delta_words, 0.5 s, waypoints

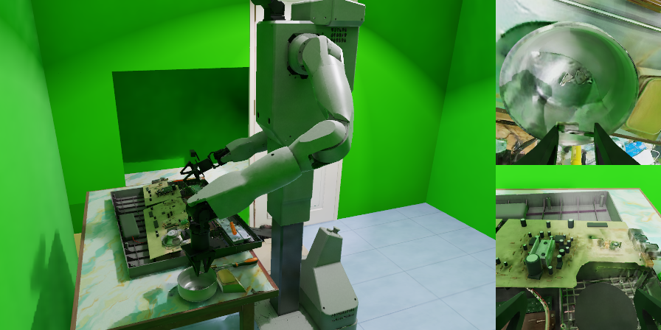R -315 675 1687, -88 38 -29, -32 -1 95, 89. L -145 706 968, -1 100 -1, 83 1 56, 30. Base. Camera 791, 0 34 94, 100 0 0

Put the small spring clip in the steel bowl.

R right 0 tipaway 0 L left 6 down 31 near 2 ccw 3 close 4 B500500500
